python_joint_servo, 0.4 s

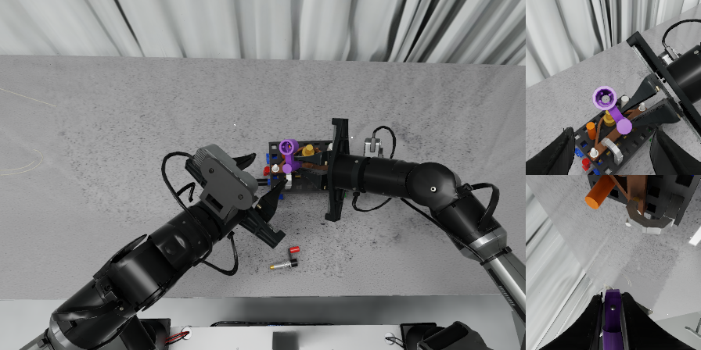R joints 23 81 -68 50 42 74, 303 -16 182, 37 73 -57, -85 2 -53, 11. L joints -52 62 -67 15 35 -16, 251 52 269, 72 -59 -37, -65 -76 -5, 54. Camera 61 52 740, 37 0 -93, 2 -100 0
right.servo_j([0.402, 1.418, -1.191, 0.869, 0.731, 1.296])
right.gripper.move(0.011)
left.servo_j([-0.899, 1.088, -1.170, 0.264, 0.618, -0.285])
left.gripper.move(0.054)

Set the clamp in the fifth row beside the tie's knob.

right.servo_j([0.430, 1.409, -1.225, 0.946, 0.718, 1.391])
right.gripper.move(0.000)
left.servo_j([-0.899, 1.088, -1.170, 0.264, 0.620, -0.285])
